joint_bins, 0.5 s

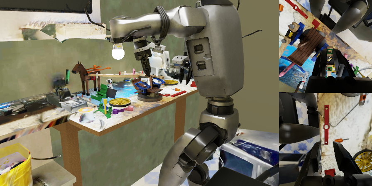R joints -75 -78 93 -43 49 44 15, 157 -131 53, 0 26 -97, 100 -3 -1, 27. L joints -78 68 -68 -30 -10 17 -81, 187 86 120, -22 -15 -96, -62 78 3, 13. Camera -363 749 302, 64 -71 -29, -74 -67 0

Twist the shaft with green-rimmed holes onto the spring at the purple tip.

128 128 128 128 128 128 128 86 110 120 104 140 122 117 140 0
